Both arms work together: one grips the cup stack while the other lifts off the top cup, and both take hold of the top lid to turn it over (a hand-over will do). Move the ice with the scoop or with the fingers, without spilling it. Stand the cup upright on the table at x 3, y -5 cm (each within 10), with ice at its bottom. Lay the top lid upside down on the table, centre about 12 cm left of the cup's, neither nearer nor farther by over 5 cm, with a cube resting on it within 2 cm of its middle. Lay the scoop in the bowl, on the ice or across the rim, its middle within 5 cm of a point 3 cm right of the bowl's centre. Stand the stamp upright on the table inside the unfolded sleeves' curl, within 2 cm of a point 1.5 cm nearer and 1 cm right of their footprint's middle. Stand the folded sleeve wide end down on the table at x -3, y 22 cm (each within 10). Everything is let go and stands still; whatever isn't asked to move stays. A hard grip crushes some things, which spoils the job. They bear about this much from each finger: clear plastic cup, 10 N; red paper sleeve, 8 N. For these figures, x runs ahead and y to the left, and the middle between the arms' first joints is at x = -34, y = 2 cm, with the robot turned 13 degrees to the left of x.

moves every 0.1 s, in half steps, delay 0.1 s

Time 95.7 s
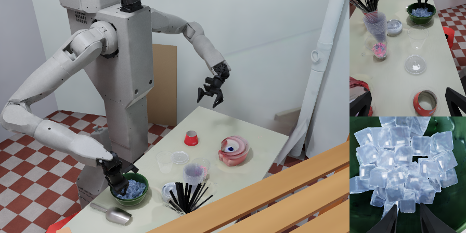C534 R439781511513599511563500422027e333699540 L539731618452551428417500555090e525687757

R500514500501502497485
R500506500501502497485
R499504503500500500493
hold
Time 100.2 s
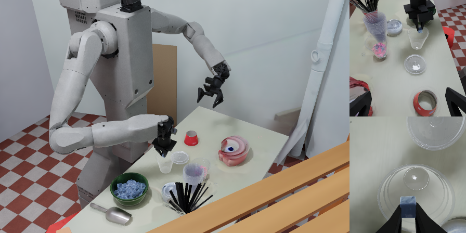C534 R485772563496598517590511459015e383717526 L539731618452551428417500555090e525687757

R498550504
R506534491
R503526498
R500522507
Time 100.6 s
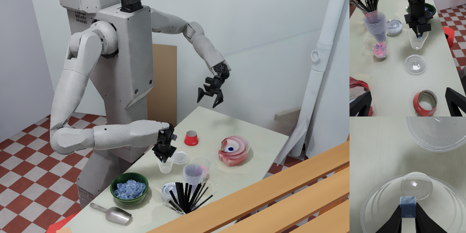C534 R485780562494598517590512459015e383718527 L539731618452551428417500555090e525687757

R501522509
R502514506
R501506504
R499502506
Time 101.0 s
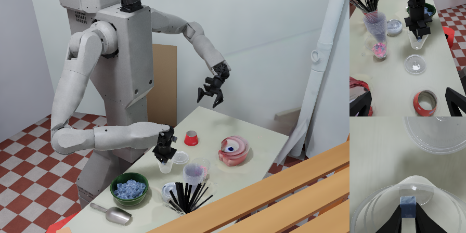C534 R485782562495598517590512459015e383719528 L539731618452551428417500555090e525687757

R501500504
R501500504
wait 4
R500502500500500500506
R500500500500500500506
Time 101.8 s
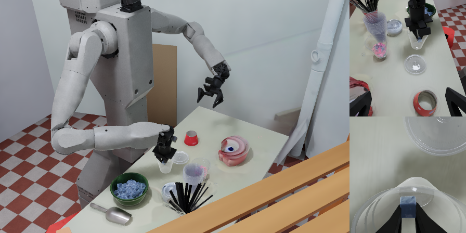C534 R485782563495598518590512459017e383719529 L539731618452551428417500555090e525687757

hold
hold
hold
hold
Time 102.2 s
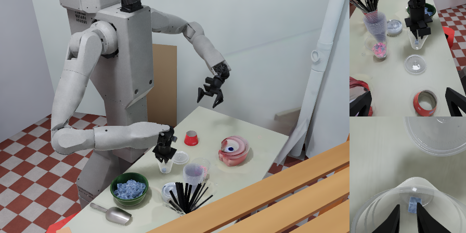C534 R485782563495598518590512459020e383719529 L539731618452551428417500555090e525687757

R500492500
R500482500
R501468497
R502456496
R503442491
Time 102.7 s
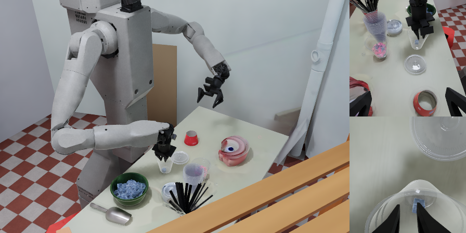C534 R484779565494598519591513460020e382719528 L539731618452551428417500555090e525687757

R504430488
R501410480504522485508e464462471
R498394475511544471508e417466491
R459432443513554469500
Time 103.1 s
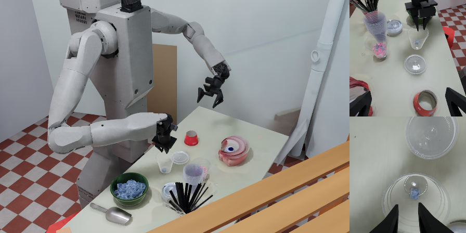C534 R488759561509597522586504449027e378715525 L539731618452551428417500555090e525687757

R425476432520558469500e319482571
R400498408515552480500e319466564
R381498366505552487500e317440551
R361498326497552495500e318416534
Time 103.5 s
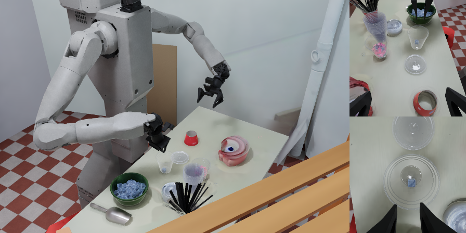C534 R482758556518595526577502436027e364712528 L539731618452551428417500555090e525687757

R339506297491550504500e320394523
R320514279487548509500e325380516
R307518264483546514500e333372514
R301522255481546518500e347372509
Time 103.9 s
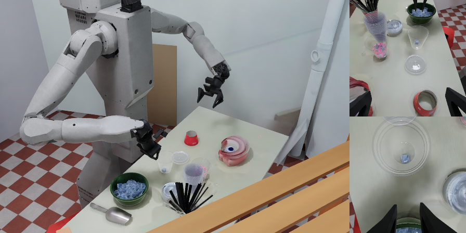C534 R473759544521595522569501428027e353707530 L539731618452551428417500555090e525687757

R296528247478544522500e361374509
R316548274480538521500e385398512
R338566306483530518500e407424517
R366574344487524513500e433448519
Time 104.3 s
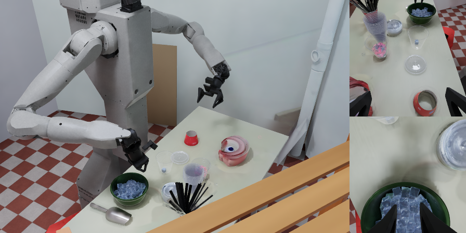C534 R458763523519597514559500419027e341699532 L539731618452551428417500555090e525687757

R396574389491518511500e455470519
R429556434496510508500e473484513
R467526484502504506500
R499500510
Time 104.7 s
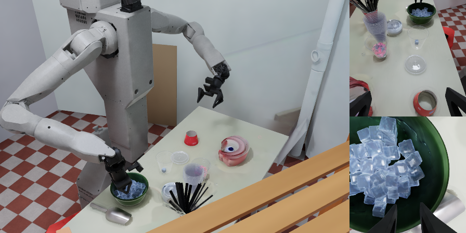C534 R444774507515599508551500414027e335695534 L539731618452551428417500555090e525687757

R507492500
R506492494
R506494494
R505494497
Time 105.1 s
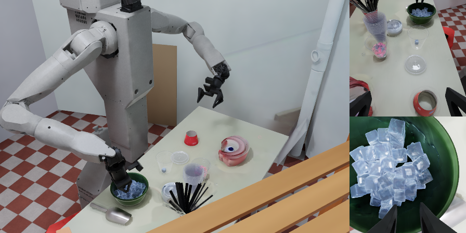C534 R444773509515598510552501415027e335695534 L539731618452551428417500555090e525687757

R503496498
hold
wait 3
R500518500
R501536502
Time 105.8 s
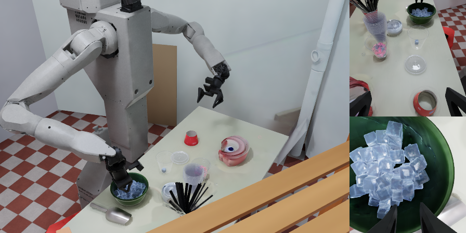C534 R445773508515598509552500415027e335696534 L539731618452551428417500555090e525687757

R499540503
R499536503
R501526502
R502520499
